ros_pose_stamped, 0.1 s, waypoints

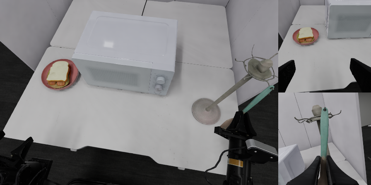R 288 -427 317, 99 -13 7, -11 -96 -25, 12. L 110 289 267, 88 -6 -47, -5 -100 3, 100. Camera 98 -129 783, 42 7 -90, 16 -99 0
right_pose: {position: {x: 0.2882, y: -0.4273, z: 0.3165}, orientation: {x: -0.669, y: 0.131, z: -0.730, w: 0.045}}
right_gripper: {position: 0.0115}
left_pose: {position: {x: 0.1098, y: 0.2889, z: 0.2668}, orientation: {x: 0.858, y: -0.014, z: 0.512, w: 0.024}}
left_gripper: {position: 0.0998}

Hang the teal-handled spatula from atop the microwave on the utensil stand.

right_pose: {position: {x: 0.2944, y: -0.4326, z: 0.3114}, orientation: {x: -0.683, y: 0.110, z: -0.721, w: 0.036}}
right_gripper: {position: 0.0095}
left_pose: {position: {x: 0.1099, y: 0.2887, z: 0.2669}, orientation: {x: 0.858, y: -0.014, z: 0.512, w: 0.025}}
